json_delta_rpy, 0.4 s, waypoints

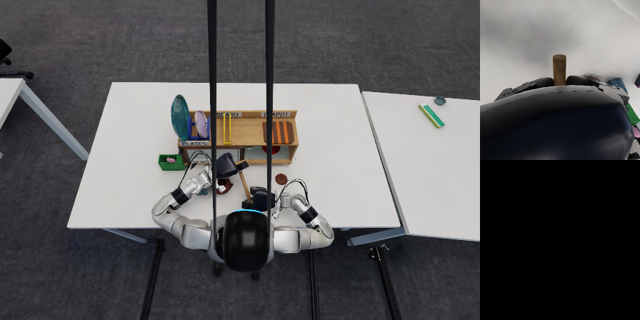R 185 -33 83, 34 41 -85, -44 86 24, 13, tips -19 70 117, -18 99 117, -53 46 56. L 286 21 151, 38 -43 -82, 15 -85 51, 48, tips 11 56 125, 16 120 124, 51 52 62. Camera -139 14 1049, 46 0 -89, 4 -100 2

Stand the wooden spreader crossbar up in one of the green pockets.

{"right": {"grip": 0.00, "index": {"index_x": 0.0, "index_y": 0.1, "index_z": 0.0}}, "left": {"position": {"x": 11.2, "y": -7.0, "z": -24.6}, "rotation": {"roll": 1.2, "pitch": 0.4, "yaw": 0.5}, "grip": 0.02, "thumb": {"thumb_x": -1.7, "thumb_y": 6.1, "thumb_z": -0.7}, "index": {"index_x": -1.3, "index_y": -5.6, "index_z": -0.6}}}
